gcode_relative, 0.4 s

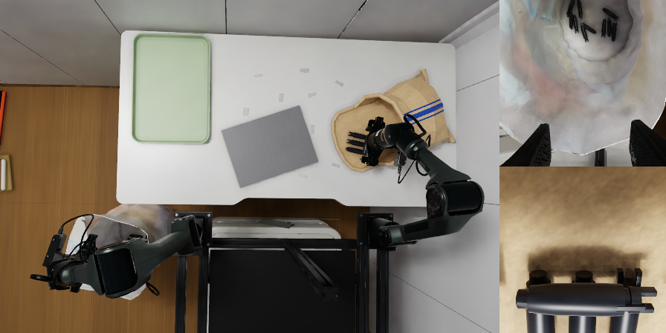R 286 -282 29, -2 -3 -100, -98 19 2, 99. L -99 615 81, -10 10 -99, 96 -24 -12, 43. Camera 160 190 1116, 4 -6 -100, 2 -100 6

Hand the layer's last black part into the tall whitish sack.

T1 G91 G1 X0.0 Y0.0 Z0.0 A0.0 B0.0 C0.0 S29.8
T2 G91 G1 X40.9 Y-10.6 Z7.0 A-0.5 B-0.6 C-0.7 S43.8
